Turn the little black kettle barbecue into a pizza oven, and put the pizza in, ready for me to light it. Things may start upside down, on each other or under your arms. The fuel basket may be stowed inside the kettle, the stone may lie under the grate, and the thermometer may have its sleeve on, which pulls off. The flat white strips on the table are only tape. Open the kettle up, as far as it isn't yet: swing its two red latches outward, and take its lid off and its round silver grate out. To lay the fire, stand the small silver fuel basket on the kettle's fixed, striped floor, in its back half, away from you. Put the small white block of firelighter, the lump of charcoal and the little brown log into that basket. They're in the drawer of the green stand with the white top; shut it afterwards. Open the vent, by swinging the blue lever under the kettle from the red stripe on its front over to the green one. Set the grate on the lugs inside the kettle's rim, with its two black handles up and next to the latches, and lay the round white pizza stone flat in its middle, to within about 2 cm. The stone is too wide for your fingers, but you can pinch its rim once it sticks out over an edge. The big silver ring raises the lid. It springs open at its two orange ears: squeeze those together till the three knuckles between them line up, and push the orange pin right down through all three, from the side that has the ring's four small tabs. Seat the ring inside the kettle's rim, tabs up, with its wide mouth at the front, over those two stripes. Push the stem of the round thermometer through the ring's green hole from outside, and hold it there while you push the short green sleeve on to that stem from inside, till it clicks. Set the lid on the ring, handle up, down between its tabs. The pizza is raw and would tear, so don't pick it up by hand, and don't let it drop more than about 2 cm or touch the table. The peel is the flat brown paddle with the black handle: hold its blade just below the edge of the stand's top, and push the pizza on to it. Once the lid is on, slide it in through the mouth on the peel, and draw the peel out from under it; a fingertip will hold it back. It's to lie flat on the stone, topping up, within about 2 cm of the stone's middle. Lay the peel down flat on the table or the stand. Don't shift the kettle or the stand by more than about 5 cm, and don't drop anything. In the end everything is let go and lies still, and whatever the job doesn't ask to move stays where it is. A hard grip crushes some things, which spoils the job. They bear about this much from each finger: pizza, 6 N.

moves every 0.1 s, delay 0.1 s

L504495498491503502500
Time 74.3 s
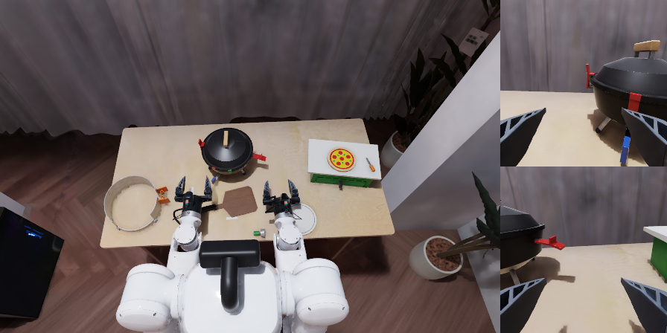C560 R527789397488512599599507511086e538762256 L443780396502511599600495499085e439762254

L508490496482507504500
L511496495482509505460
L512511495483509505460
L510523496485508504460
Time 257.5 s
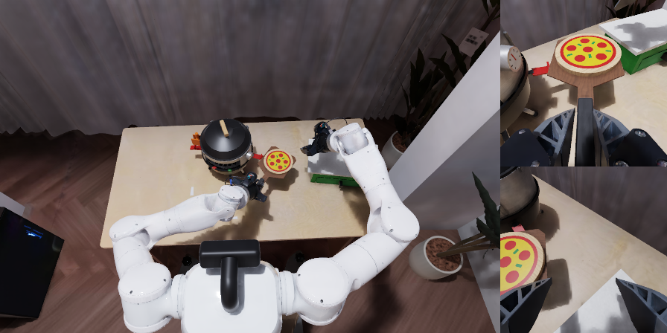C560 R557761425456577546572500569074e596705317 L505771384546565561580499440017e402733317

L464497477500510500490
L463497478500508501490
L463497478500506501490
L464498477500504500490
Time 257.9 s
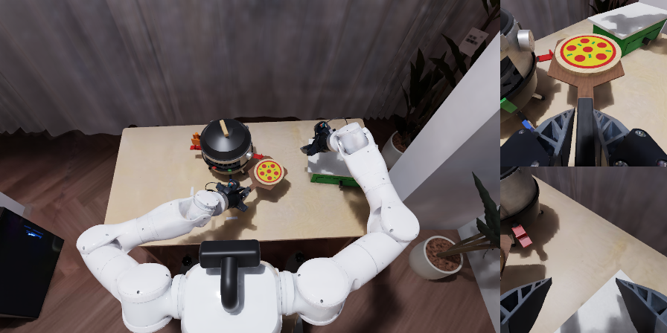C560 R557761425456577546572500569074e596705317 L490769373554565554571499430017e384723304

L463499478500500500490
L462500479
L461500482500495501490
L459500485500493501490
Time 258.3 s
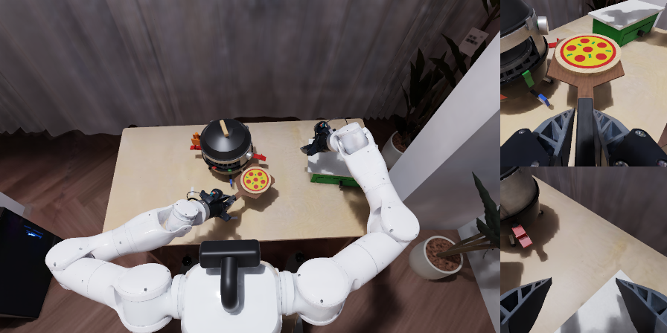C560 R557761425456577546572500569074e596705317 L477769365552565555573499431017e375714293

L459500489500491500490
L457500494500490500490
L457501501499491501490
L458501505499493501490
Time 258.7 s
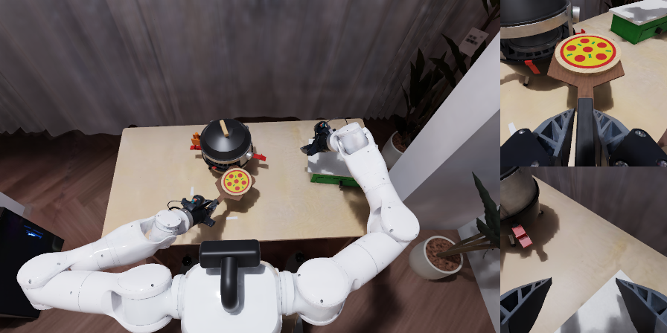C560 R557761425455577546572500569074e596705317 L461769362546565560580499440017e370703281

L463499509500496500490
L467500510
L477499509
L484498508
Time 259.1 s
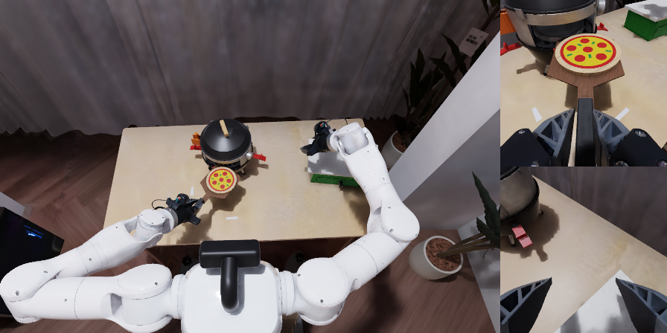C560 R557761425455577546572500569074e596705317 L448770364544566561582498443017e368696274

L493498504
L496498503
L499498502
L499498502
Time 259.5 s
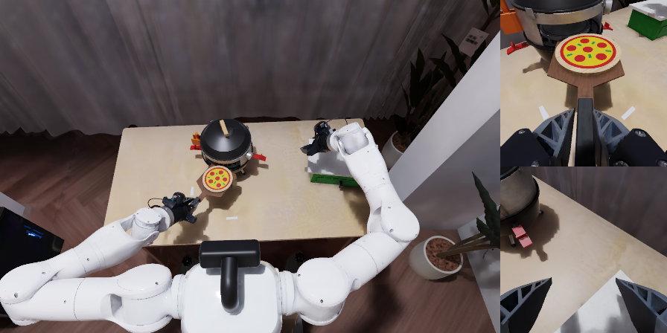C560 R557761425455577546572500569074e596705317 L447769365544566562582499443017e368695274

L499498502
L499498502
L499498502
L499499501
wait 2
R474503491505498505500
R448506482509496511500
R434512473509494513500
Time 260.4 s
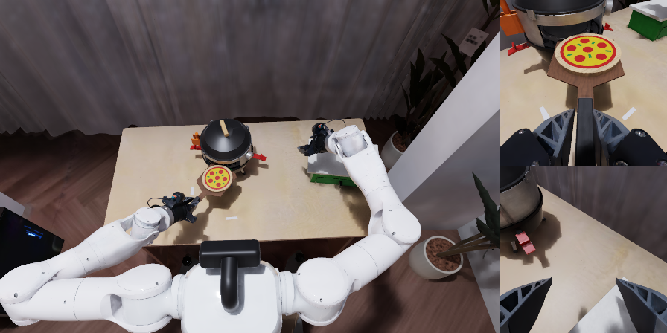C560 R544761421447567551570501571074e598708313 L447769365544565562582499443017e368695273

R435511473509494513500
R435511473509494513460
R435512474509495513460
R435511474510495513460
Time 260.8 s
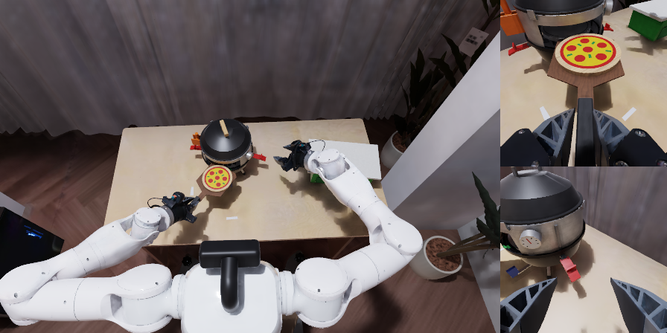C560 R518764412432547556565502576036e599716308 L447769365544565562582499443017e368695273

R435511473510495513460
R444512475508495511470
R452511479506496509487
R468507486504498506500
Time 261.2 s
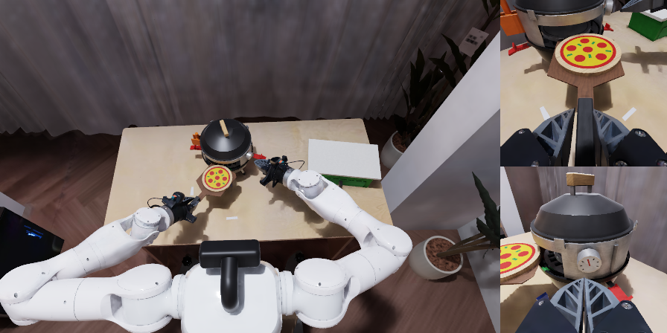C560 R498766404423529557560502580000e596723308 L447769365544565562582499443017e368695273

R479506490502498504500
R491504496
R497504498
R501503499
